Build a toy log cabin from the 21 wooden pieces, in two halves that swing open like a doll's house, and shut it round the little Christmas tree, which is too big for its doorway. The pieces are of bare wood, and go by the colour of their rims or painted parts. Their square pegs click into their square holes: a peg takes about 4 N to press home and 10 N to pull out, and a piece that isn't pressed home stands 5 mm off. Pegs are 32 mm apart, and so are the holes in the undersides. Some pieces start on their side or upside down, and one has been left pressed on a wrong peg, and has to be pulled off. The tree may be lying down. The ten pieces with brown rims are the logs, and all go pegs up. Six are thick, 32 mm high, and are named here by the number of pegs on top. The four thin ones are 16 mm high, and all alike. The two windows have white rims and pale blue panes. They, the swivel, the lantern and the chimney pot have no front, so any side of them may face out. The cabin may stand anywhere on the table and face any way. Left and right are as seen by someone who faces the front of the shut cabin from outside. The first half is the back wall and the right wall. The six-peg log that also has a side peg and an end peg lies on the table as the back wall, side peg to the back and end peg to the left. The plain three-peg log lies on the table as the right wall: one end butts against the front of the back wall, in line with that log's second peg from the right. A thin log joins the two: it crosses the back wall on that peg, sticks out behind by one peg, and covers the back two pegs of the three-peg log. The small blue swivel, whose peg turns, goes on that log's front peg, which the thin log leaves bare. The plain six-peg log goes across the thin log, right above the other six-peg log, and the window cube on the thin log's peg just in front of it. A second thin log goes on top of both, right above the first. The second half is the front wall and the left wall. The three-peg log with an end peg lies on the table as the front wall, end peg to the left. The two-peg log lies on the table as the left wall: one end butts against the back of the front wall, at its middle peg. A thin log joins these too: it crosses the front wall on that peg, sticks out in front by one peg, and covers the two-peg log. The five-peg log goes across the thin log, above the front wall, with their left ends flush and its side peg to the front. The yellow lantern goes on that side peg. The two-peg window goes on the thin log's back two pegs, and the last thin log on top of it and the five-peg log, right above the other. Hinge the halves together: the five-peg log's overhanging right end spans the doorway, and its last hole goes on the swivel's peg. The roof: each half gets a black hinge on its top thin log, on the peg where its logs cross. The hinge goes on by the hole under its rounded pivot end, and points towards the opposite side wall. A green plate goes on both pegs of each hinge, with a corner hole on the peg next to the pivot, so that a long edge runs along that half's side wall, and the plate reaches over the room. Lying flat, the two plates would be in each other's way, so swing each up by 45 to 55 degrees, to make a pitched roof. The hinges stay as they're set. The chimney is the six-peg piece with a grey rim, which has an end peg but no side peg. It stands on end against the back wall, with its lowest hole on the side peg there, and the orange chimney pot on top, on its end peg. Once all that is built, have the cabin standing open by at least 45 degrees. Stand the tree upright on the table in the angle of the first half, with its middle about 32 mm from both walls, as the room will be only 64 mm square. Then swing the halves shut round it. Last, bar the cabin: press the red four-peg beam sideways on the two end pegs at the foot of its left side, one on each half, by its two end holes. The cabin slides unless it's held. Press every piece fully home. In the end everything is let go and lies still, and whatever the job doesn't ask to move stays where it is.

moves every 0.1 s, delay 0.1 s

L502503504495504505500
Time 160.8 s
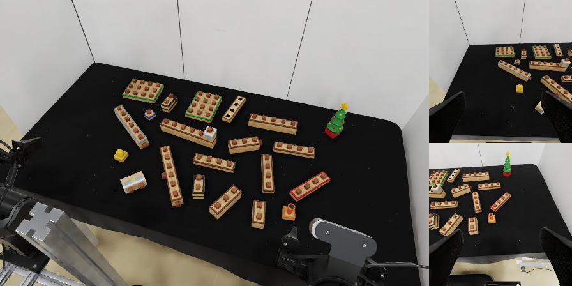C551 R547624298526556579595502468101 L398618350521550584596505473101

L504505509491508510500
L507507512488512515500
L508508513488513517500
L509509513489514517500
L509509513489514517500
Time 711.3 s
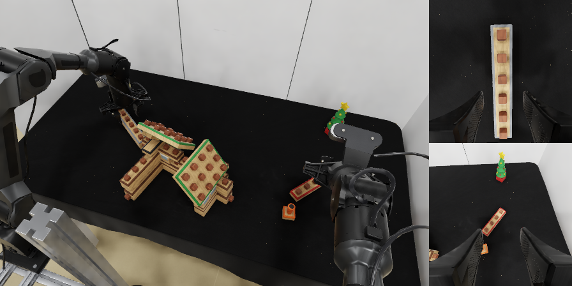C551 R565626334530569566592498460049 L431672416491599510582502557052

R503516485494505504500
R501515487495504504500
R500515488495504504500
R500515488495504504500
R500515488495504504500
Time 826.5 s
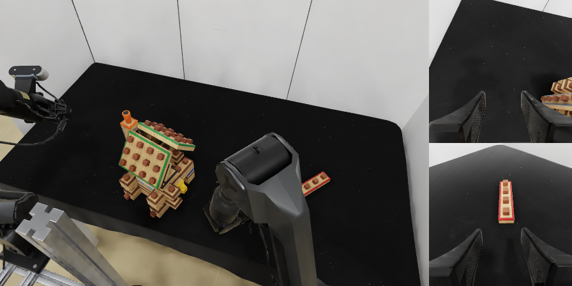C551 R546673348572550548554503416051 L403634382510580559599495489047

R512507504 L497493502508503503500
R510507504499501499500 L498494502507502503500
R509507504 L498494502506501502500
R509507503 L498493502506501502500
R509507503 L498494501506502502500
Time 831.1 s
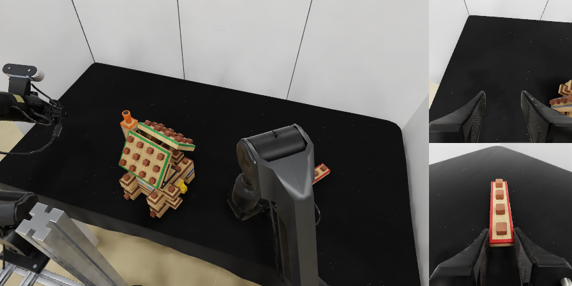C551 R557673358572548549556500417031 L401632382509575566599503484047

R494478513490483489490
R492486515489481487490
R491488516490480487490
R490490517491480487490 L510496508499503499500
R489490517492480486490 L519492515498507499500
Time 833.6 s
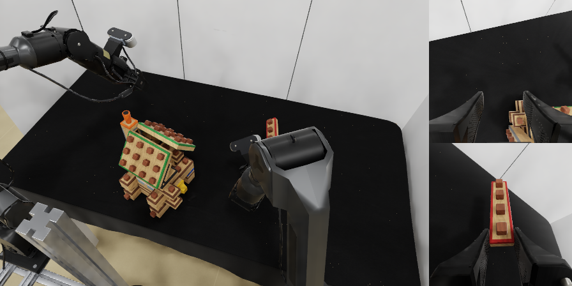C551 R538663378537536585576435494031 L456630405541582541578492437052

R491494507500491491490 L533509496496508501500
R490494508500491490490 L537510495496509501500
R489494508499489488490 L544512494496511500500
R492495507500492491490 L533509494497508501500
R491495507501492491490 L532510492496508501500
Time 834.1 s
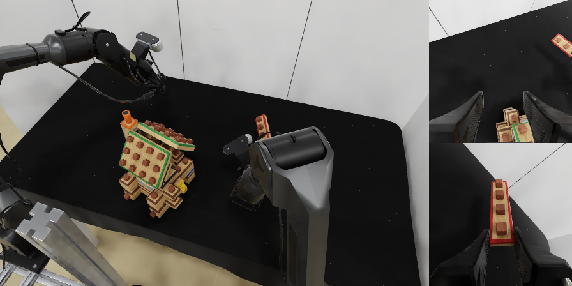C551 R534662381530535589568427506031 L469634405545583533571490430052

R490494507501491491490 L536511490496509501500
R488493508501489489490 L542514489496510501500
R491494506501492491490 L531512489497508501500
R490494506501492491490 L531513487497508501500
R489494506501491490490 L534513486497509501500
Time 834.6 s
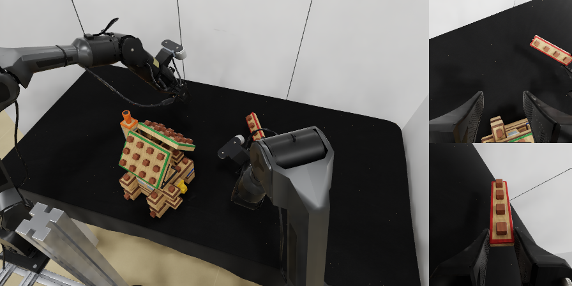C551 R531662382524533591559420514031 L481638402547584527564488424052

R487494507501490489490 L541515484496510501500
R490494506502492492490 L530512486497508501500
R490494506502492491490 L529514484497508501500
R489494506502491490490 L531516483497508501500
R488494506502491490490 L534517482497508501500
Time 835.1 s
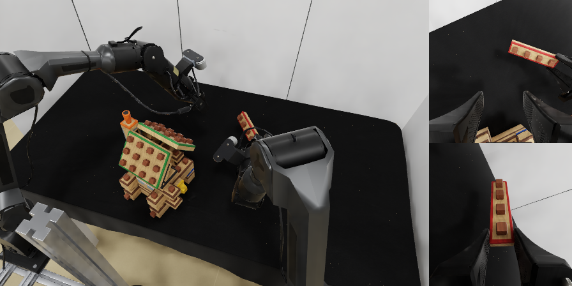C551 R526661384515532594545413522031 L495644398550585519556485418052

R490494505502492492490 L528515484497507501500
R490495505502492491490 L522515489498505501500
R489495504502492491490 L517515493499504501500
R489495504502492491490 L515515494499503501500
R490495504503493492490 L514513496
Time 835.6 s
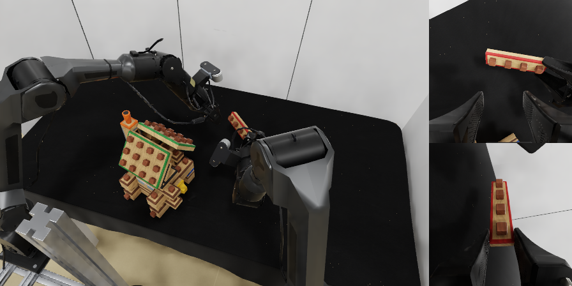C551 R522661384508531595533409526031 L502651395549586514552484416052

R492495504503494494490 L512509497
R492495503503494494490 L509504498
R492494503503494494490 L507500497
R491494503503493493490 L507499497
R491495503503493492490 L506499497
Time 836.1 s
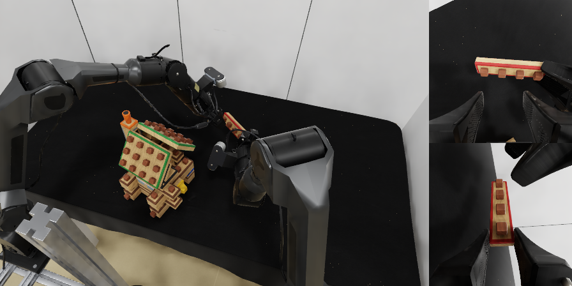C551 R518660385501529596521407528031 L504653394549586514551484416052

R491495503503494493490 L505499498
R494495503503496495490 L503500499
R496495503502498498490
R498496502
R498496502
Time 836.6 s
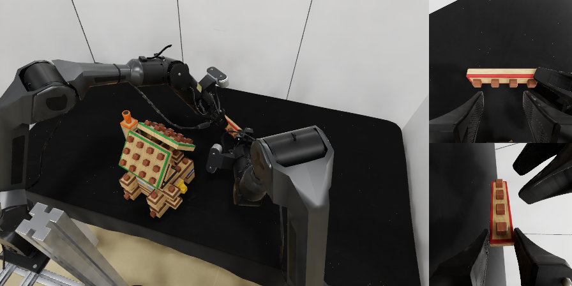C551 R517660385498529596516405529031 L505653394550586514551484415052

R499496502
R499496502
R499497501
R499498501
R500498501
R500498500
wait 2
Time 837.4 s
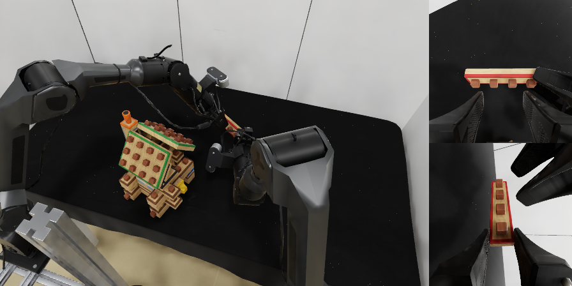C551 R517659386498528596516405528031 L505653394550586514551484415052

hold
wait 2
L503507500499501501500
L506512500
L507515500498502501500
L506512499498502501500
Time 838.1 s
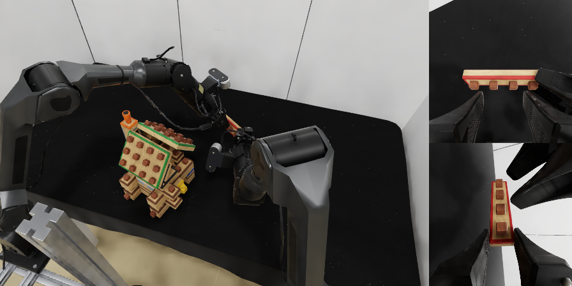C551 R517659386498527596516405527031 L506656394549586513551484415052

L505509500
L504507501
L504507501
L504507501
L503505500
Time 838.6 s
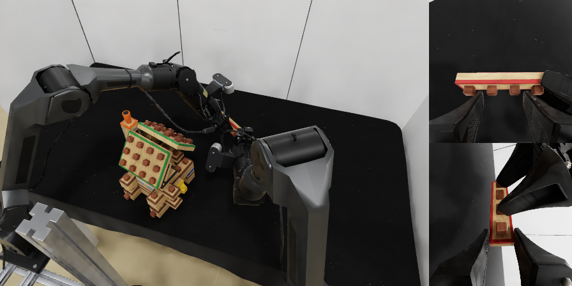C551 R517659386498527596516405527031 L508659395549587511550483415052

L503504500
L503503501
L503502501
L502501501
hold
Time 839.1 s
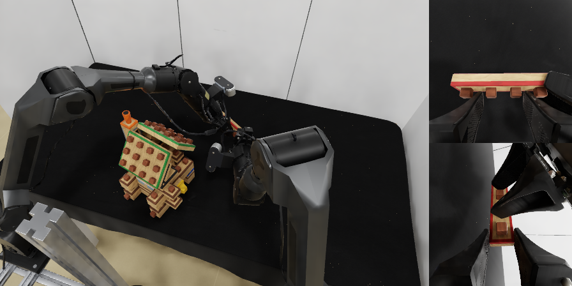C551 R517659386498527596516405527031 L509661395548587510550483415052

L501499501
hold
L501499501
L501499501501500499460
L501499501501500499460
L500499500501500500460
L500499500501500500460
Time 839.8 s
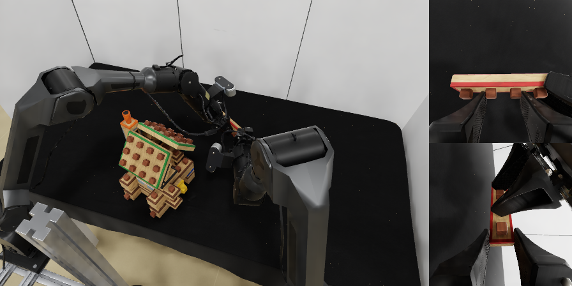C551 R517659386498527596515405527031 L509661395549587511549483415045

L500500500500500500460
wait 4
R500500500500500500517
R500500500500500500517
R500500500500500500514
hold
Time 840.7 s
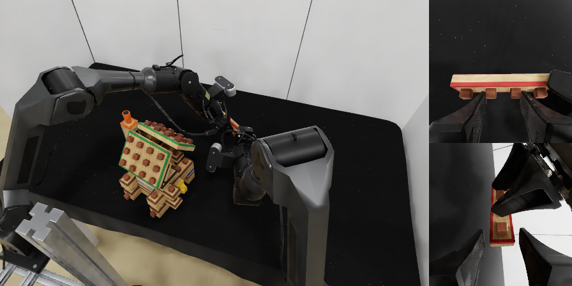C551 R517659386498527596515405527046 L509661395549586511549483415045

hold
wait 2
L496487499499496498490
L493475499497493497490
L493465509500492496490
L494459520505492495490
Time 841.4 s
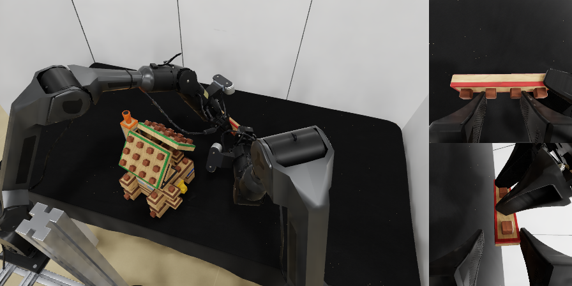C551 R517658386498525597516405525047 L508658394550586512553481417045

R500506500 L494455529508492495490
R501509499497500499500 L497460526508493494490
R502511497496500499500 L499456536512493493490
R502513496495500499500 L500451548516492492490
R502514495495500499500 L501445558519491491490
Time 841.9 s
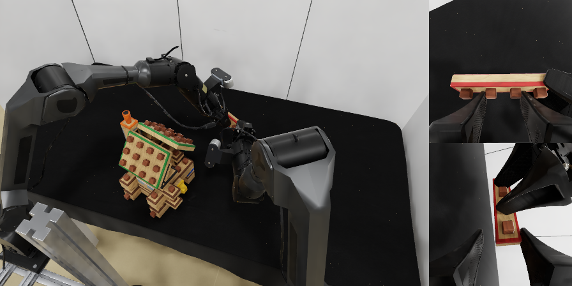C551 R516654388497520598516403520048 L507653397547587516553487416044

R502516494494500499500 L501450552516490490490
R501520493492500499500 L500456546512489489490
R500523492491500499500 L499449551514488488490
R500524491491500499500 L499440559518488487490
R499519493493499499500 L498448550516490488490
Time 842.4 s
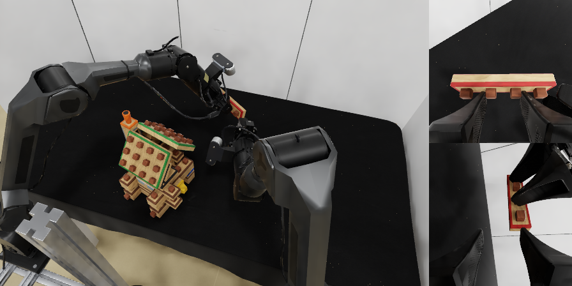C551 R517660385498528596515405528048 L508639414551578536559498420045

L497462536514494494490
R499492503503500500500 L499477521509497498490
R500493503503501500500 L504470510509497496490
R500493503503501500500 L507465501508497494490
R500493503503500500500 L511459495508497492490
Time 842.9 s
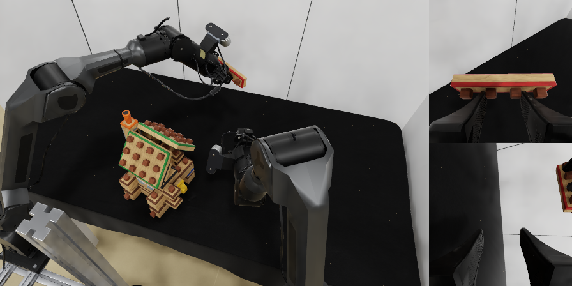C551 R517661385498529596515406529048 L509630419553571547563504423045

R500493503 L514455484506498490490
R500495503 L514456475503498489490
R500496502 L514461469500499489490
R500497501 L509473476500500493490
L507480474498500494490
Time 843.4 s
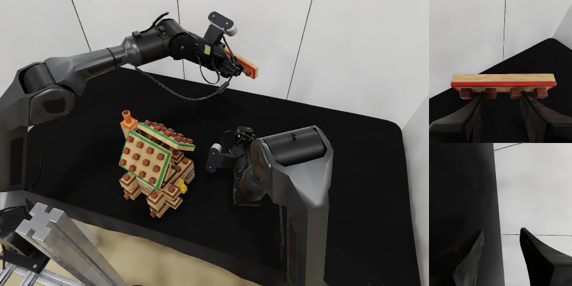C551 R517660386498527596515405527048 L515617408560564548564498423045

L506482470497500494490
L507481464495501493490
L506482472497501494490
L504483471496501494490
L503484467494501493490
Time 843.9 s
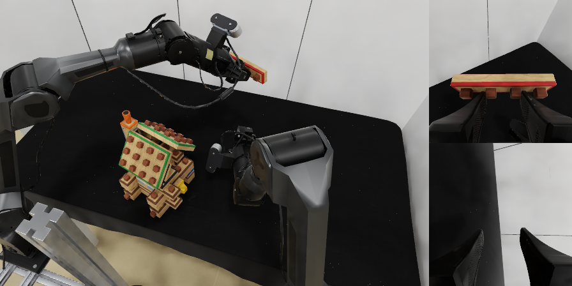C551 R517660386498527596515405527048 L518613395564563543562489423045

L503484460493501493490
L503485469495501494490
R499498494 L501486468494501494490
R499496487 L499487465492501494490
R499496482 L498487461491501494490
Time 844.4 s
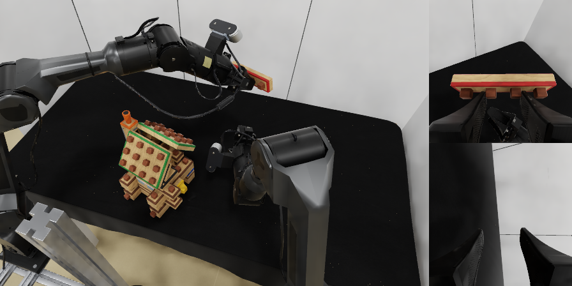C551 R516658385497526597515405526048 L518609382568563537560480423045

R500500483 L499487468493501494490
R501499482 L497488473494500495490
R502497480 L495490477494500496490
R503496480 L495491479494500496490
R503497482 L495491482495501496490
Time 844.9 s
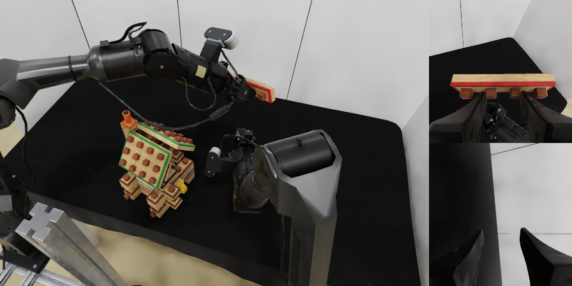C551 R516654378497525597515404526048 L517606369572563530558469425045

R503499485 L496492485496500497490
R503500487 L497492487497500497490
R503501488 L497492489497500497490
R503501489 L497493491498500497490
R502502489 L497493492498500498490
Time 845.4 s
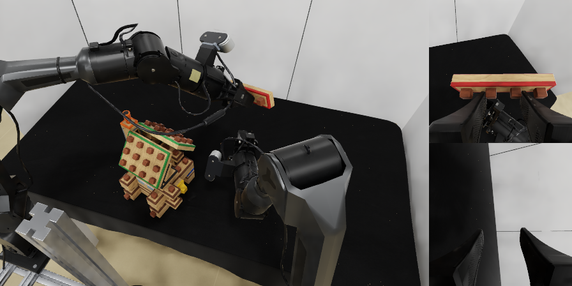C551 R516652375497525597515404525048 L516606365573563527557466426045

R502502489 L498493491498500497490
R502503491 L498493493498500498490
R503505493 L499495496
R503505495 L499495498
R503506495 L499495499
